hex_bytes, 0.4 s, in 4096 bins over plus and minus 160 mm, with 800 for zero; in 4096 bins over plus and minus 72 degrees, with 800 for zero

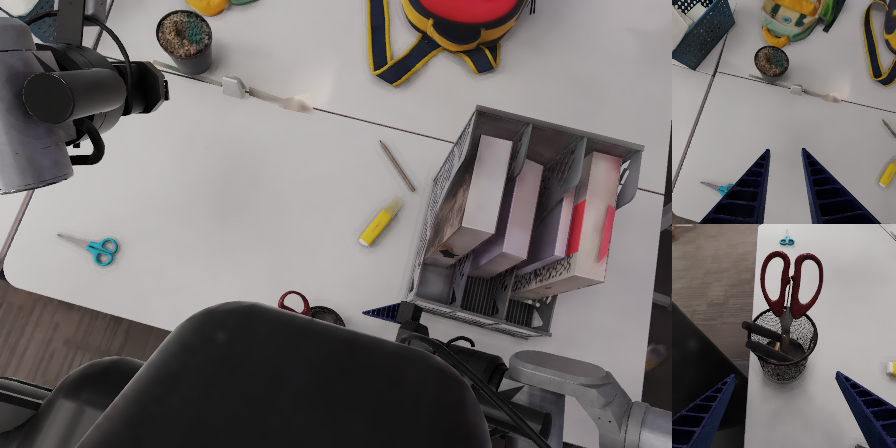R 36 816 4, -77 58 25, 30 0 95, 102. L -251 572 328, 0 81 58, 100 0 1, 33. Camera 929, 0 97 24, 100 0 0

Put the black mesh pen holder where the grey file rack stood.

8008008008008008000387F67FD805800800800AEB
